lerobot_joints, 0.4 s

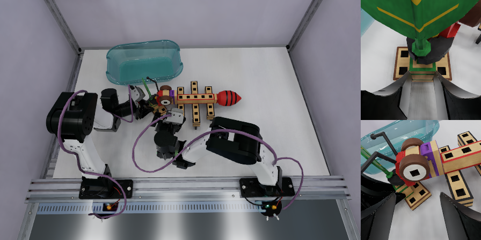R joints 74 124 58 65 76 18, 279 78 115, 100 -4 -1, -4 -95 -30, 63. L joints -4 107 30 52 53 22, 357 154 40, 49 -83 -26, -86 -51 0, 31. Camera -165 17 872, 48 0 -88, -1 -100 -1
{"right_j1.pos": 73.7, "right_j2.pos": 123.6, "right_j3.pos": 57.7, "right_j4.pos": 64.8, "right_j5.pos": 76.5, "right_j6.pos": 18.4, "right_grip.pos": 73, "left_j1.pos": -3.9, "left_j2.pos": 107.4, "left_j3.pos": 30.0, "left_j4.pos": 51.7, "left_j5.pos": 52.8, "left_j6.pos": 21.5, "left_grip.pos": 36}

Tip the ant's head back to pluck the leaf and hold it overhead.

{"right_j1.pos": 71.6, "right_j2.pos": 124.5, "right_j3.pos": 56.9, "right_j4.pos": 68.2, "right_j5.pos": 72.1, "right_j6.pos": 18.5, "right_grip.pos": 75, "left_j1.pos": -3.9, "left_j2.pos": 107.4, "left_j3.pos": 29.4, "left_j4.pos": 51.6, "left_j5.pos": 52.6, "left_j6.pos": 22.2, "left_grip.pos": 20}
